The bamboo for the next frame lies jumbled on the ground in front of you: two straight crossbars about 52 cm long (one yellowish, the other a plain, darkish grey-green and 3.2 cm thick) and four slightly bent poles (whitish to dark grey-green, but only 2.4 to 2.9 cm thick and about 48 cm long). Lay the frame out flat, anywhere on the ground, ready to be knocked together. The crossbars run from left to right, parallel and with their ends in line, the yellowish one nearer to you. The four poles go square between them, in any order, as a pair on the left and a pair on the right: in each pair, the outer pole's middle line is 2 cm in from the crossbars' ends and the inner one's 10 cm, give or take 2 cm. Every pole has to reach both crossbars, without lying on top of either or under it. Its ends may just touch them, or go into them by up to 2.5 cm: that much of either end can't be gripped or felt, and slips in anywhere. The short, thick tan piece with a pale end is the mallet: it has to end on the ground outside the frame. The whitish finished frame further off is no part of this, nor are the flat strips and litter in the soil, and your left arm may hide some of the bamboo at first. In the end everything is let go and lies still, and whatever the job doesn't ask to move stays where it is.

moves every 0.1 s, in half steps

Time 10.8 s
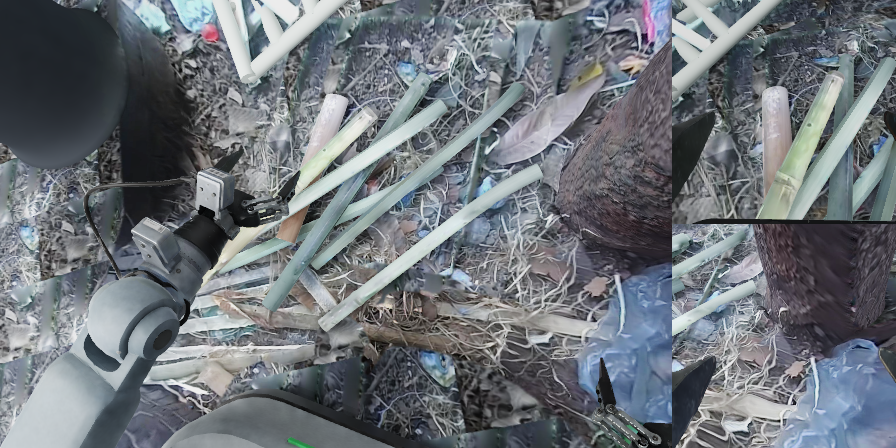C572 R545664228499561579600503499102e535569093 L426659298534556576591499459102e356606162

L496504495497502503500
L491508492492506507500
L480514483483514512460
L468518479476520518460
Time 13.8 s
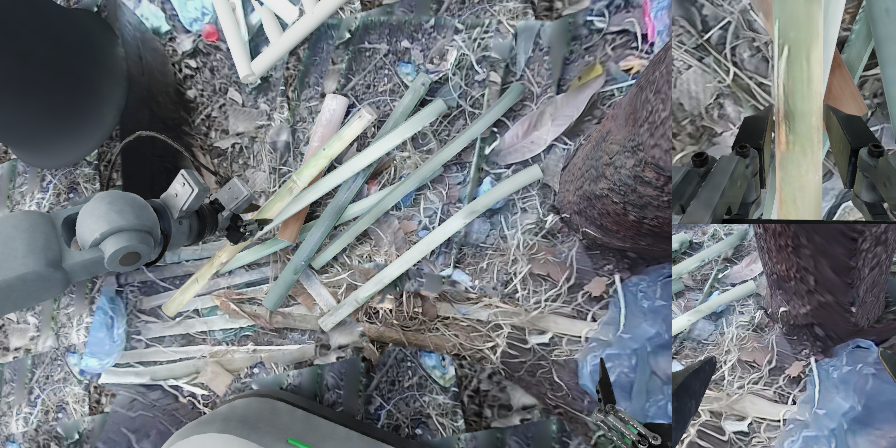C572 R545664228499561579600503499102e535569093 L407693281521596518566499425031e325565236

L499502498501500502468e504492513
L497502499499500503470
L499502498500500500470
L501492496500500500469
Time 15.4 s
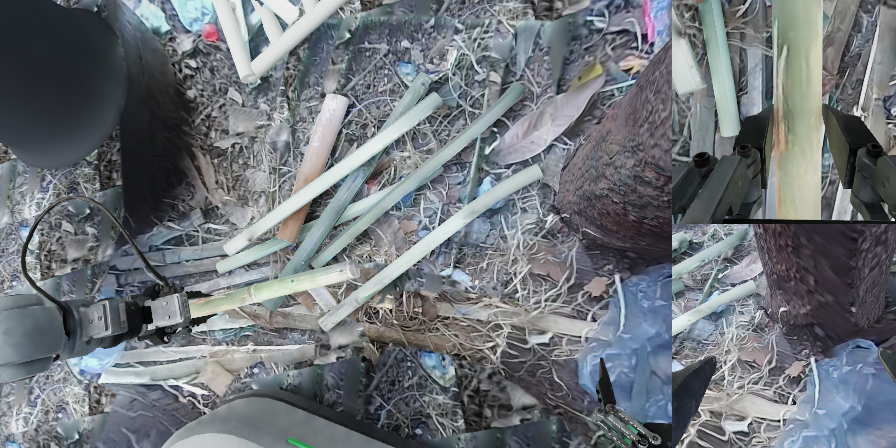C572 R545664228499561579600503499102e535569093 L386681237528596506519501402031e311537220

L448498374497536499490
L453510389497530499490
L460520404497524497490
L471542438499516498490
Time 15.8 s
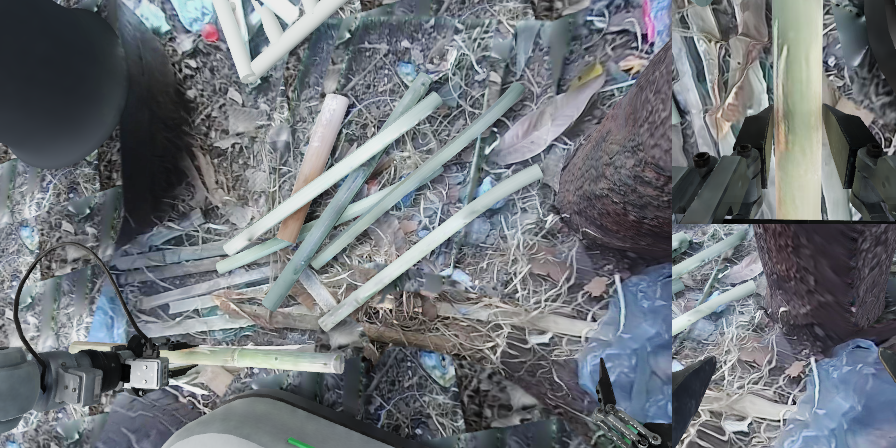C572 R545664228499561579600503499102e535569093 L377684217530595499498500400031e311534218

L479562463498508501490
L495576485
L497584497
L496578501
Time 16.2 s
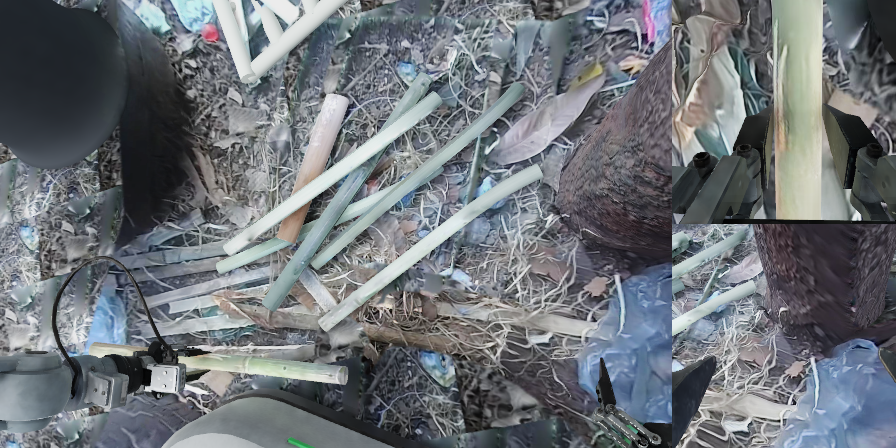C572 R545664228499561579600503499102e535569093 L376699213530595498495499400031e313545223

L496568501
L496546501e508542499
L499530503e504526492
L501512504
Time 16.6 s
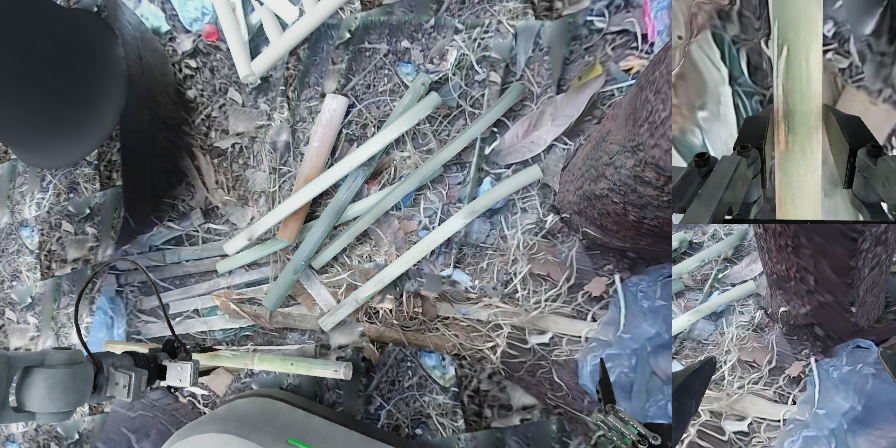C572 R545664228499561579600503499102e535569093 L375707213529596498495499400031e315553224

L503504503
L503500503
L503500503
L505498503
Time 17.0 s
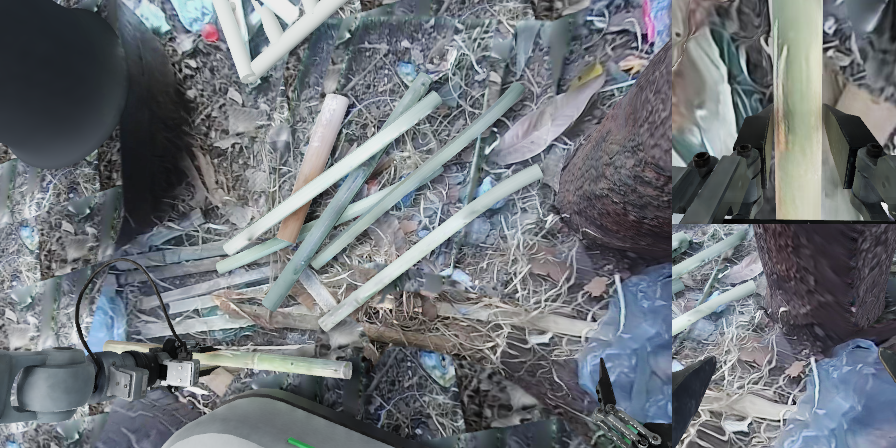C572 R545664228499561579600503499102e535569093 L375708213529596498495499400031e315554224

L507498502
L505498503
L505498503
L503500501
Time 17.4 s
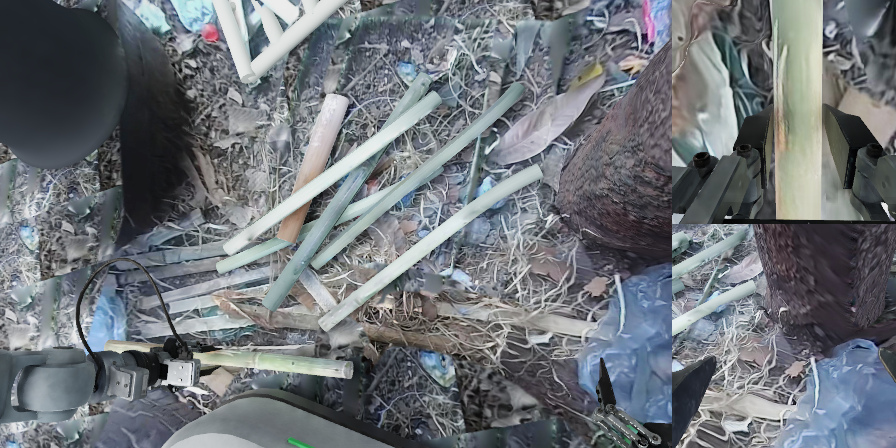C572 R545664228499561579600503499102e535569093 L376708213530595498495499400031e315554224

hold
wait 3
L494508502
L490518501
L488528502501502502490
